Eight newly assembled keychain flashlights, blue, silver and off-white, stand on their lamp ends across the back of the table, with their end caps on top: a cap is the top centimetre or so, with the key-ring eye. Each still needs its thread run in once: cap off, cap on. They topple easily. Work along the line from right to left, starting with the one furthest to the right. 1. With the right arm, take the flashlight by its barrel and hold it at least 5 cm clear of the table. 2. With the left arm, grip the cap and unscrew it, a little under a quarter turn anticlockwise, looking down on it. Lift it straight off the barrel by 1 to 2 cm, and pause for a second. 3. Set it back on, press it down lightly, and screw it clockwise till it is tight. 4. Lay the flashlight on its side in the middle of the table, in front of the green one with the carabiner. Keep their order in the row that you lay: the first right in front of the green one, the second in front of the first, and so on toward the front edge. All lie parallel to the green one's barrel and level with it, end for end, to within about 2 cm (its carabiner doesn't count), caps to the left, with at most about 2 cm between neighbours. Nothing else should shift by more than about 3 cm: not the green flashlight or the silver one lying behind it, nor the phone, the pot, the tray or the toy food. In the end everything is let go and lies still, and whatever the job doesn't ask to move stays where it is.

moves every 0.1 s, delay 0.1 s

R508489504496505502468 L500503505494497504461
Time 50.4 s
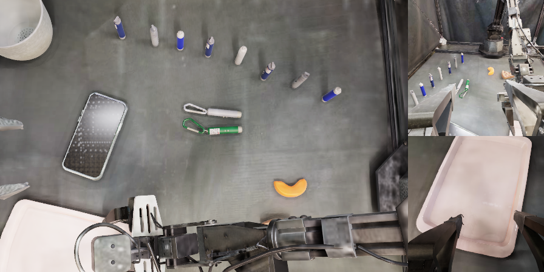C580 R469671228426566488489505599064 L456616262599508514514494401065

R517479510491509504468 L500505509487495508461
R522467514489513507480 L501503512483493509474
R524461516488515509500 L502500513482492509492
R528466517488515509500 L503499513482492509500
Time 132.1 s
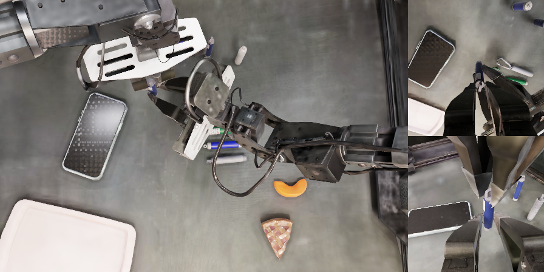C580 R489653293416535541543499590012 L490644292499600499595501531010

L500501501501508501490
hold
hold
hold
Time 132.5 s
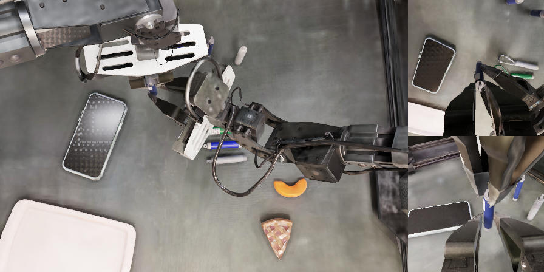C580 R489653293416535541543499590012 L490644292499600499598501521010

L500501501501502501516
L500501501501502501516
L501501501501501500513
L502497501
L502497500
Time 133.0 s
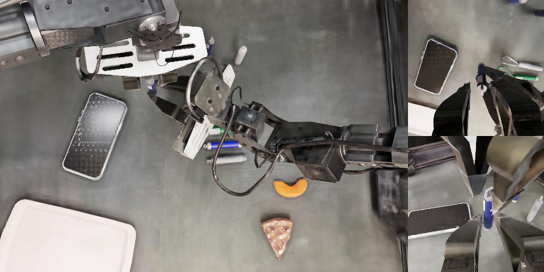C580 R489652293416534541543499590012 L489645293497600499598503520025

R501502500 L501497501
L501497499
L501489500
L500481500
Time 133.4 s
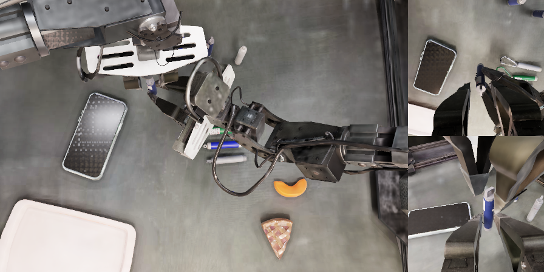C580 R489652293416535541543499590012 L490645293497600500598503520025

L489472500501497499500
L480466500501495498500
L483473501501496498500
R506502494497498495490 L474483502500495499500
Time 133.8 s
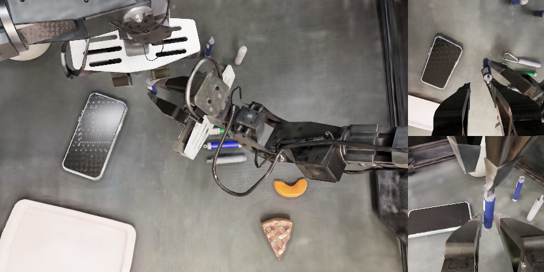C580 R489652293416535541543499590012 L486638292498600500598502522025

R512505488494495490490 L466490502500494500500
R514506487493494489490 L464490502500493499500
R518510486493494487490 L462490502501493499500
R519511486493494486490 L460491501500493499500
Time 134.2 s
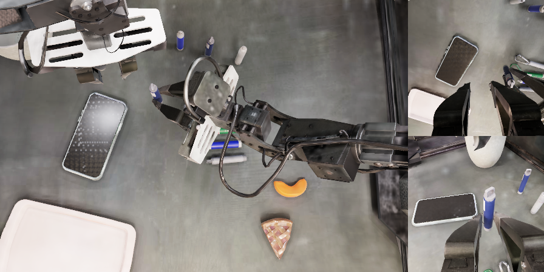C580 R491652289417545534538501593012 L475634292497600500596503527025

R518510485494494487490 L463492501500494499500
R519511485494494486490 L462493502500493500500
R520511484494493485490 L461494501500493500500
R519511486494494486490 L463494501500493500500
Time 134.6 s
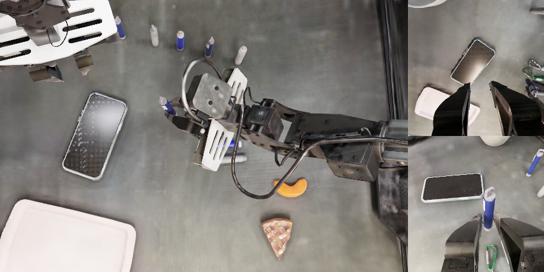C580 R497654284423559524531502595012 L462631292498600500594502533025

R520511484494493484490 L477497501500495500500
R522511482494492482490 L490500501
R522510480494491480490 L497501500
R522508480495491479490
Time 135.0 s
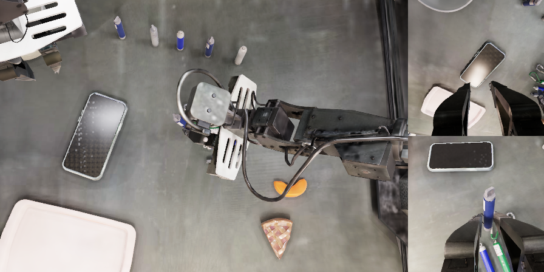C580 R504658278435575512522503597012 L455630292498600500593502537025

R521508480495492479490
R521508479496491479490
R519506478497491479490
R519507477498490478490
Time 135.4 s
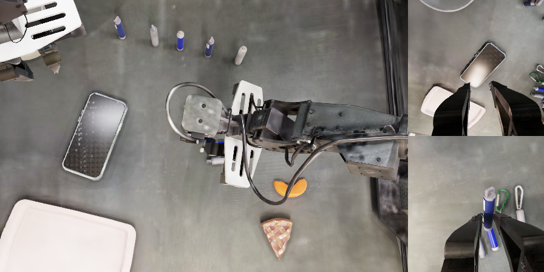C580 R512660272455589503514504599012 L454630292498600500593502538025

R519509477498490478490
R519511478498491477490
R518514479499492477490
R517516480500492476490
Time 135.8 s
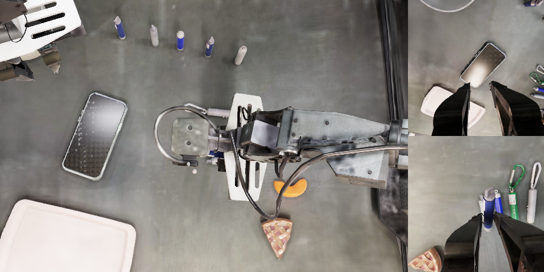C580 R519661266479598498505503600012 L454630292498600500593502538025

R514517483500492476490
R513519485500492476490
R511522489501494476490
R509523490502494477490
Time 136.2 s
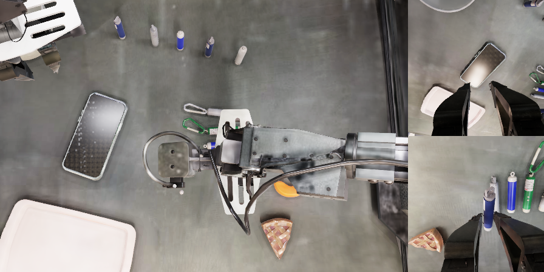C580 R524665262506600498497502600012 L454630292498600500592502538025

R506517492501496484490
R504515493501497487490
R503514496501498488490
R503515496501498488490
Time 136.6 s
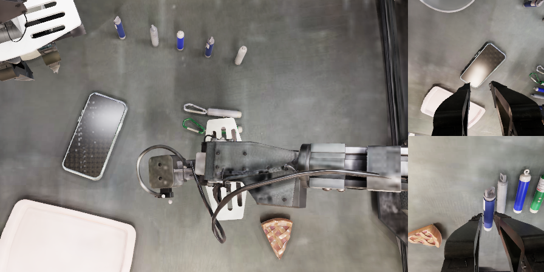C580 R525670261524597500493501600012 L454630292498600500592502538025

R502514496501498490490
R502513496501498493490
R502513495500499496490
R502512495
